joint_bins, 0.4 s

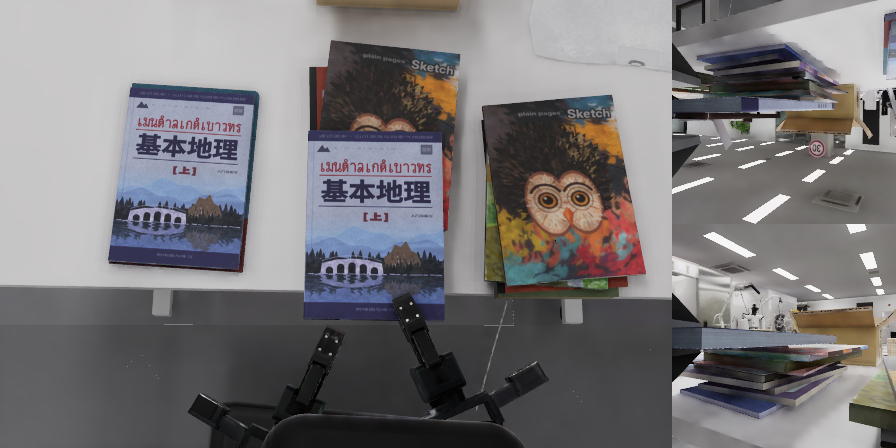R joints 26 -16 32 -88 -92 -8 35, 273 -48 78, 88 48 -1, -1 -1 -100, 11. L joints 18 26 -64 -90 114 -43 -45, 223 44 83, 94 -34 1, 0 0 100, 37. Camera 138 31 1152, 22 2 -98, 9 -100 0

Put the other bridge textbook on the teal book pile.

124 121 137 128 121 120 128 0 117 124 129 130 129 131 138 89
